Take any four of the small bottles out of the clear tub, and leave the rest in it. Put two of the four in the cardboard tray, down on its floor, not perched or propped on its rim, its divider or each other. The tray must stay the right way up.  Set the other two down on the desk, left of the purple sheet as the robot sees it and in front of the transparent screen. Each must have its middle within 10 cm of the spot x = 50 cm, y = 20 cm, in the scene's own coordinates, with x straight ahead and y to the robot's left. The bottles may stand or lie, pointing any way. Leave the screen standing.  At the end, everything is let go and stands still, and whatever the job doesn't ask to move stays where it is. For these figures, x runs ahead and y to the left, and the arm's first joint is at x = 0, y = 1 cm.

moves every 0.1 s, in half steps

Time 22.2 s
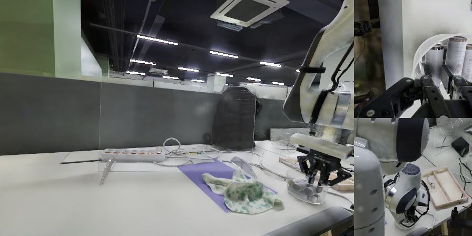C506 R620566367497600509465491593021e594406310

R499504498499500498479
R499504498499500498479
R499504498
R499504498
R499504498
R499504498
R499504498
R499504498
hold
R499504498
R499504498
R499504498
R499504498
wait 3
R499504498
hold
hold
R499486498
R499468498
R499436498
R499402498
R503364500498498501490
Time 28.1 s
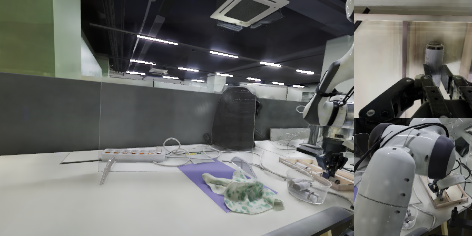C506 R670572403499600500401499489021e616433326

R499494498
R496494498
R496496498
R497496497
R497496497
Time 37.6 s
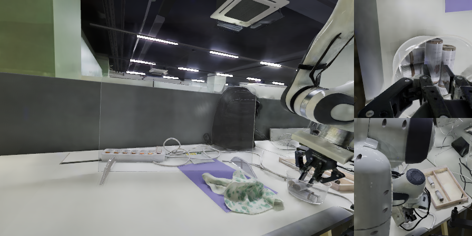C506 R617565373490596526467473590024e597407311

R504516502
R503514503
R501510504
R501508504
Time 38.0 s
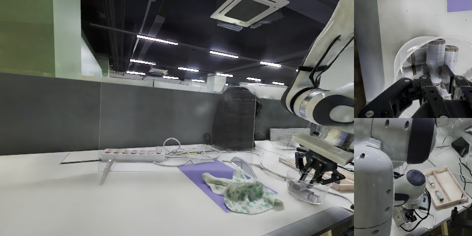C506 R617566373490596526467473590024e598408311

R503508503
R503506503
R501506502
R500506503
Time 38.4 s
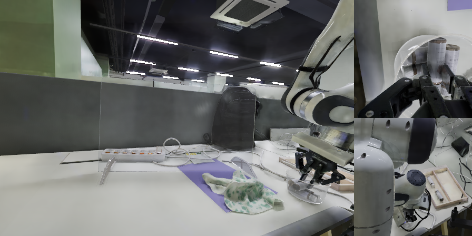C506 R617566373490596526467473590024e598408312

R498506501
R497504500
hold
hold
hold
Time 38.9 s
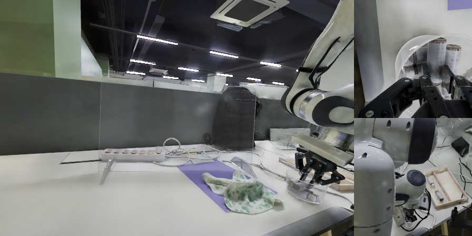C506 R617566373490596526467473590024e598409312

R499502498500498500476
R499502498500498500476
R499502498500500500478
R499502498500500500479
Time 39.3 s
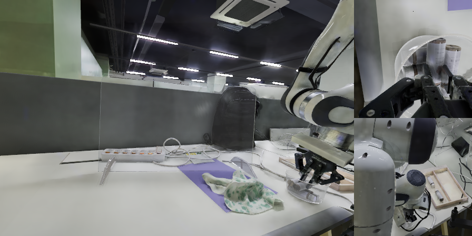C506 R617566374490596526466473590021e599409312

R499502498500500500479
hold
hold
hold
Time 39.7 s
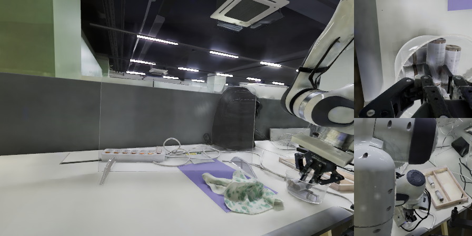C506 R617567374490596526466472590021e599409312

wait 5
R499484498
R499466498
R499434498
R497402497
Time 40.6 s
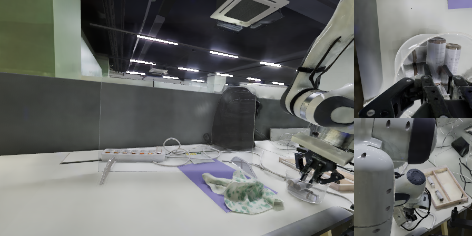C506 R618566374491596525465474590021e597407311

R486362496
R472334492501500502490
R420342487496496498490
R372362481492492497490
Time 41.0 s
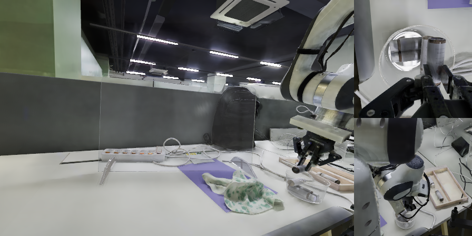C506 R615550378491597524462475589021e587400301

R330402475485488495490
R311434470482486492490
R309456472481484490490
R315468472480484489490
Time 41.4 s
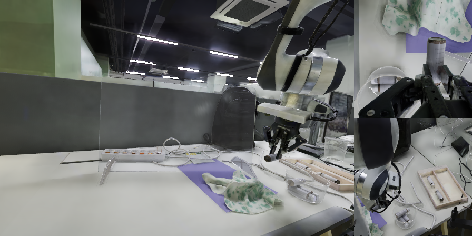C506 R586543378492599515452483586021e576395292

R323472476480486489490
R331474479481486487490
R335474484484486487490
R336476488487486488490
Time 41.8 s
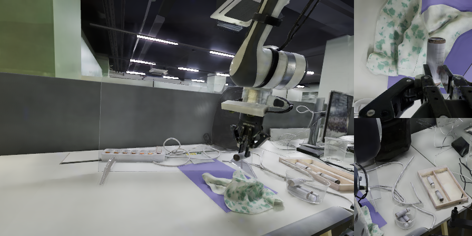C506 R557542376495600506442492581021e571395291

R336482491488484489490
R335490492488484489490
R336498494489484491490
R336502494492484491490
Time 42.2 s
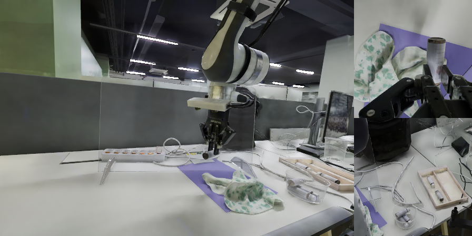C506 R528542374497600502433496574021e566397295

R337506495493484492490
R337508495495484491490
R344518497498486491490
R352528500498486491490
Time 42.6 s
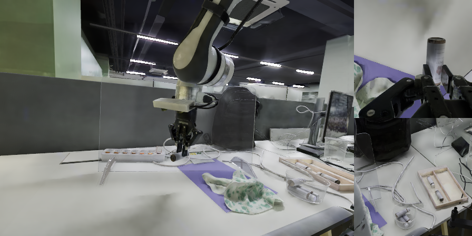C506 R501544372496600501425496566021e561402305

R384546503499490490490
R410562509499492490490
R446570514501496489490
R469572519501498489490
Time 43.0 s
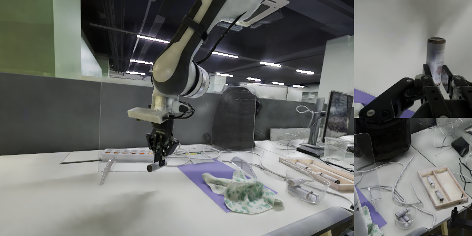C506 R485554369496600498421498561021e555410316

R486564520502500490490
R493554522506502492490
R498542523508504493490
R503534521508504493490
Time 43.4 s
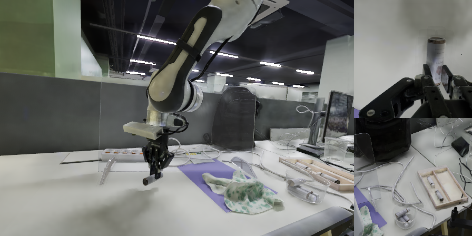C506 R482565369497600496420500560021e551418323

R504524520508502493490
R505516522509502492490
R507510520510502494490
R507506520510504494490
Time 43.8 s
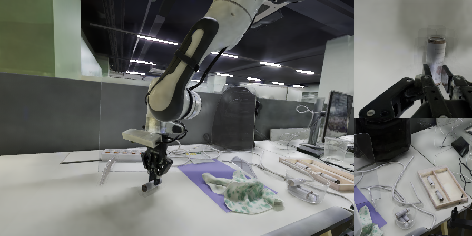C506 R482570370497600496420500560021e549421326

R509502519510504494490
R510500518509504492490
R510496518508502493490
R509494519508502493490
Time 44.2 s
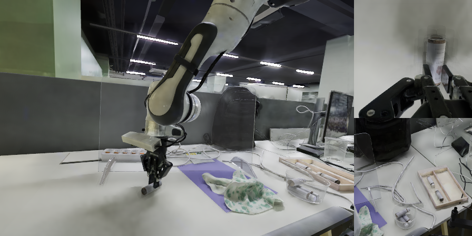C506 R481572370497600496420500560021e548422327

R511494519508502493490
R512494516508502493490
R512494516508502493490
R513494515508502493490
R513494515508502493490
R513494515508502493490
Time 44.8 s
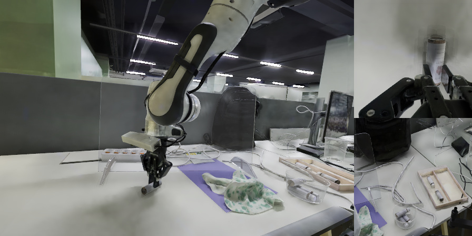C506 R481572371498600497420500560021e548423327

R512494514508502493490
R512492508506502495490
R511492504
R508492501
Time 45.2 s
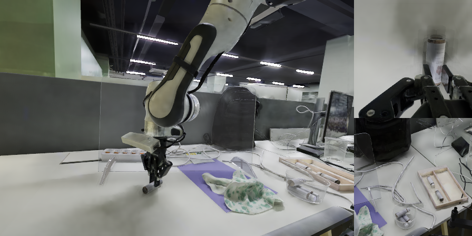C506 R482572372500600500421500561021e547423326

R507492499
R506492498
R505492496
R503492495
R503492495
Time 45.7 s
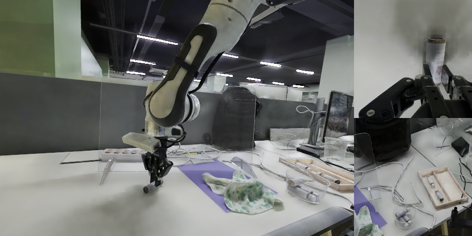C506 R482572372500600500421500561021e547422326

R503492495
R502492496
R500494497
R499496498
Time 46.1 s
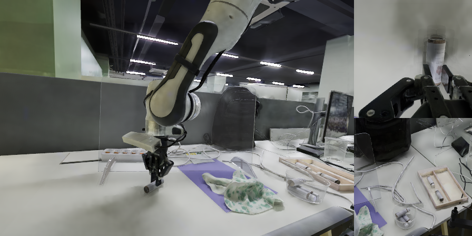C506 R483571372500600500421500561021e547421325

hold
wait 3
R497506500
R497508500
R497508500498500501514
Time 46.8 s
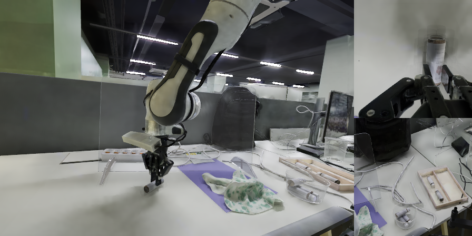C506 R483571372500600501421500561021e547421325

R498508501498500501510
R498508501498500501510
R498508501
R498508501
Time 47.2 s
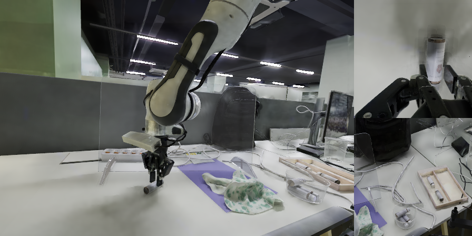C506 R483571372500600501421500561031e547421325

R498508501
R498508501
R498508501
R498508501
R497506503
R495502504
